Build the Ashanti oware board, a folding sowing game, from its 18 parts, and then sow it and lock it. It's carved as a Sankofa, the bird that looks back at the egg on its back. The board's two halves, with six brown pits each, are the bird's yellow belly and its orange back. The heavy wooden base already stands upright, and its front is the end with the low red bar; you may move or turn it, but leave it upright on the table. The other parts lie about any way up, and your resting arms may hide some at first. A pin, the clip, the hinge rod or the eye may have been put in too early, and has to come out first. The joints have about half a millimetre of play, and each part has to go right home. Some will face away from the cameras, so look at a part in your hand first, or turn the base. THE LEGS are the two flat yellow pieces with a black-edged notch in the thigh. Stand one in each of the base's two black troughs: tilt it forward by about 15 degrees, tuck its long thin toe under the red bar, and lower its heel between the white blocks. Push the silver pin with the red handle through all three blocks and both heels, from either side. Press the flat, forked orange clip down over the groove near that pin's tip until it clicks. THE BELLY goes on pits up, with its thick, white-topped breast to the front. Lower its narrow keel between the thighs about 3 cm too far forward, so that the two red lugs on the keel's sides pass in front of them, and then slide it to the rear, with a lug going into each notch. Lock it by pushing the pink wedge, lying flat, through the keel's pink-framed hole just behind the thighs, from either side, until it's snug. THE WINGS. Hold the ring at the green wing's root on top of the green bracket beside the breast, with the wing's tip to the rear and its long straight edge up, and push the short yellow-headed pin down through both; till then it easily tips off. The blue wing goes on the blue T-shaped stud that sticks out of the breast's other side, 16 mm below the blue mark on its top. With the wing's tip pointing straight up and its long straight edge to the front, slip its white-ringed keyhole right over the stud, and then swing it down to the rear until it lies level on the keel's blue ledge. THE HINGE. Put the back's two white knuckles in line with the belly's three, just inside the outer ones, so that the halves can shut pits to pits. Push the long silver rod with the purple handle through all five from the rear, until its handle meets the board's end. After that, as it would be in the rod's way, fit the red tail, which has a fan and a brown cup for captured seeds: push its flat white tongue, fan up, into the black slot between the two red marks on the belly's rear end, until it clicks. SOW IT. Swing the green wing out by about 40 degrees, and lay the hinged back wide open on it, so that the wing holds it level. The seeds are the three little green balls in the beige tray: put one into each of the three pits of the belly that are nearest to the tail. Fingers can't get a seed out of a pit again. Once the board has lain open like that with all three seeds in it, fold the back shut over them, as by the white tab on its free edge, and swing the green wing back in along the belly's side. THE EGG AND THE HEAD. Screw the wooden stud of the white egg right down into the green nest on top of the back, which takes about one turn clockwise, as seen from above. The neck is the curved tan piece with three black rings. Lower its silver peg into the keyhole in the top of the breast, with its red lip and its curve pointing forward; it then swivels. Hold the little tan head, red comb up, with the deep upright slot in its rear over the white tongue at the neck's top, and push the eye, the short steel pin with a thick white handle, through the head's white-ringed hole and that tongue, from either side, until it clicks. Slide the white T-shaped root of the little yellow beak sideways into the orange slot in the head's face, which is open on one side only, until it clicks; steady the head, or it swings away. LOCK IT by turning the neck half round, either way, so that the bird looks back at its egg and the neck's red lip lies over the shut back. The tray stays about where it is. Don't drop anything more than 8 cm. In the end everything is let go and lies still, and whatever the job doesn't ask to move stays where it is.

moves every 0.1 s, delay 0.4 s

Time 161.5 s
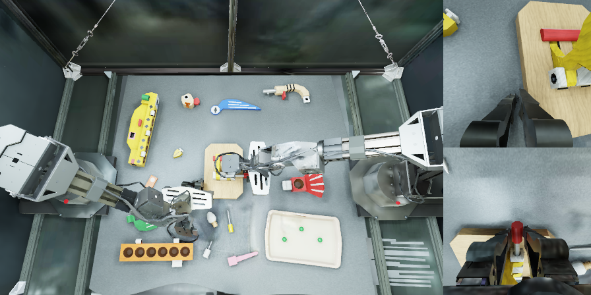C571 R521704296475597500499500400014 L483707293527583549596477487000

R489501500500500501490
R489503500 L502500500
R493503499 L502499499
R493503500 L502500499
R492502500 L502500499
R492502500 L502500500
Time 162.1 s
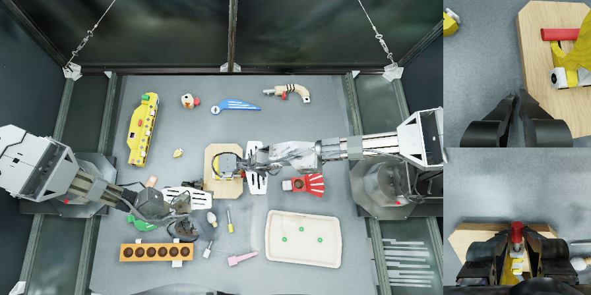C571 R517703296473596500500500400014 L483708293526583550596477487000

R492502500 L502500499
R491503500 L502500499
R492502500 L502500500
R496502500 L502500499
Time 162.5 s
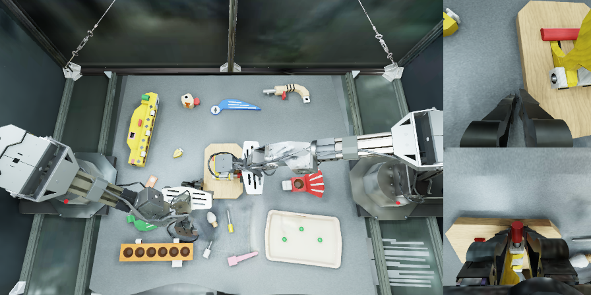C571 R515703296473596500500500400014 L483708293526583550596477487000

R498502500 L502500500
R499502500 L502500499
R500502500
R499502500
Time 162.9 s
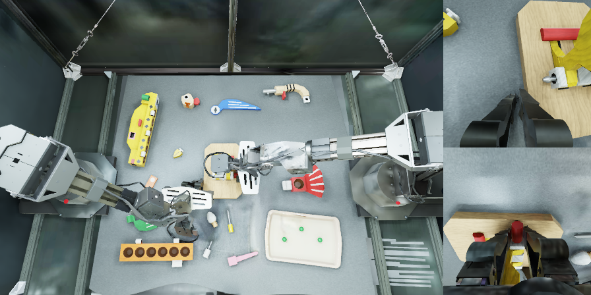C571 R513703296473596500500500400014 L483708293526583550596477487000

hold
R500502499 L502500499
R500502500
R500502500 L502500500
hold
R500502500 L502500500
hold
R500502499 L502500499
R500502500
hold
R500502500
R500502500500501500514
R500501500500501500512 L502499500
R500502499500501499509
R503504502
R503503502
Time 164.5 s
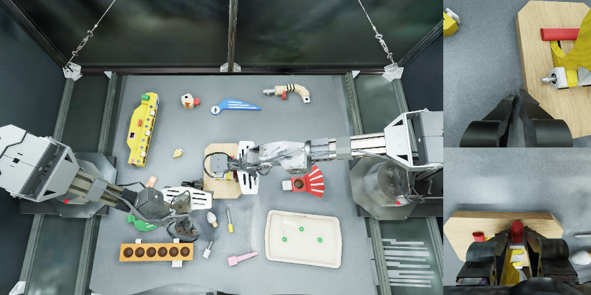C571 R512703296473596500500501400016 L483708293526583550596477487000

R503503501
R504499501 L498499500
R505495501 L494500500
R506491501 L491500500
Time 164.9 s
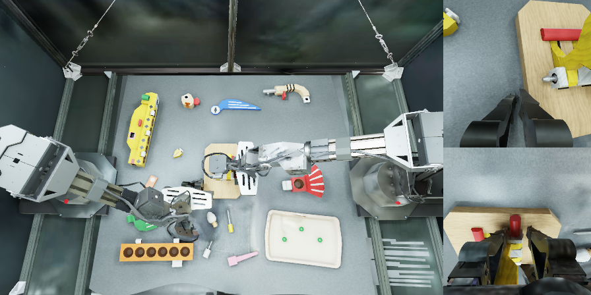C571 R512703295472596500500500400024 L483708293526583550596477487000

R507487501 L490499500
R508487501 L490498500
R507491501 L491498499
R507493502 L493498499
